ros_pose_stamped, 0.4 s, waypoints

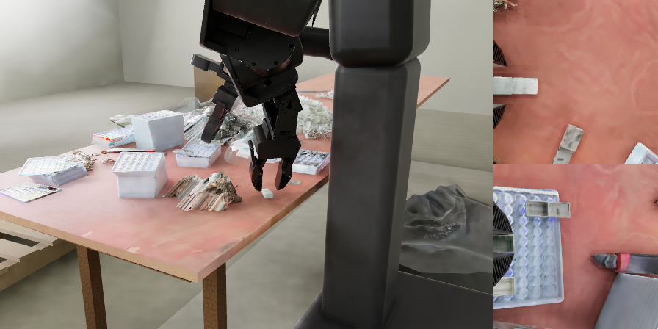R 417 -37 65, 41 20 -89, 33 -94 -6, 17. L 153 123 32, 26 -30 -92, -76 -65 0, 34. Camera -284 979 391, 47 -82 -31, -87 -50 0
right_pose: {position: {x: 0.4173, y: -0.0368, z: 0.0647}, orientation: {x: -0.959, y: -0.156, z: -0.226, w: 0.066}}
right_gripper: {position: 0.0170}
left_pose: {position: {x: 0.1532, y: 0.1234, z: 0.0317}, orientation: {x: 0.890, y: -0.407, z: 0.186, w: 0.085}}
left_gripper: {position: 0.0337}

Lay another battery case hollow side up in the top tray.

right_pose: {position: {x: 0.4187, y: -0.0382, z: 0.0542}, orientation: {x: -0.959, y: -0.157, z: -0.225, w: 0.062}}
right_gripper: {position: 0.0115}
left_pose: {position: {x: 0.1555, y: 0.1202, z: 0.0230}, orientation: {x: 0.889, y: -0.407, z: 0.188, w: 0.087}}
left_gripper: {position: 0.0339}
